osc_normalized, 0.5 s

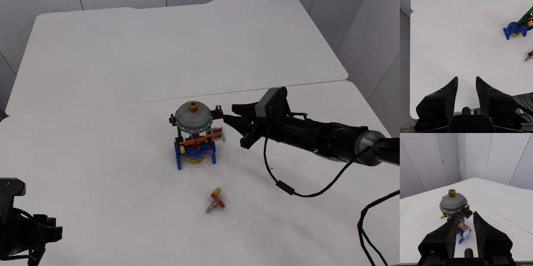R 428 -76 199, 63 74 -25, 76 -65 -1, 28. L 220 319 176, 50 -5 -87, -11 -99 0, 36. Camera 14 44 688, 60 -6 -80, -10 -99 0

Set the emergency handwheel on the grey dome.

[-0.013, -0.013, 0.276, -0.154, -0.288, -0.074, -0.49, 0.000, 0.000, 0.000, 0.000, 0.000, 0.000, 0.28]
